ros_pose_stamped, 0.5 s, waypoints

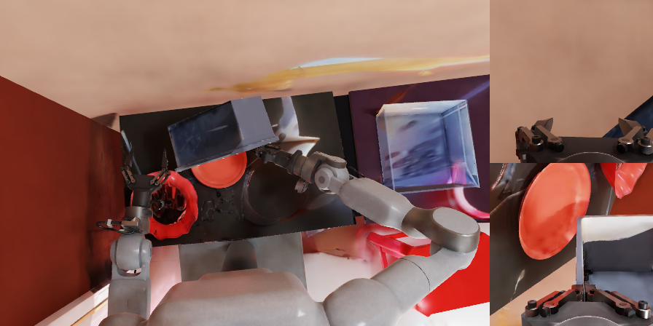R 425 -64 154, 46 79 -42, -22 55 80, 3. L 418 210 319, 96 -15 -26, -16 -99 -1, 89. Camera 273 -44 1408, 7 -1 -100, -10 -99 0
right_pose: {position: {x: 0.4252, y: -0.0635, z: 0.1537}, orientation: {x: 0.016, y: 0.841, z: 0.472, w: 0.264}}
right_gripper: {position: 0.0031}
left_pose: {position: {x: 0.4177, y: 0.2096, z: 0.3190}, orientation: {x: 0.790, y: -0.065, z: 0.608, w: 0.045}}
left_gripper: {position: 0.0894}

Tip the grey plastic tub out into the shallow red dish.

right_pose: {position: {x: 0.4443, y: -0.0454, z: 0.1517}, orientation: {x: -0.110, y: 0.818, z: 0.441, w: 0.353}}
right_gripper: {position: 0.0000}
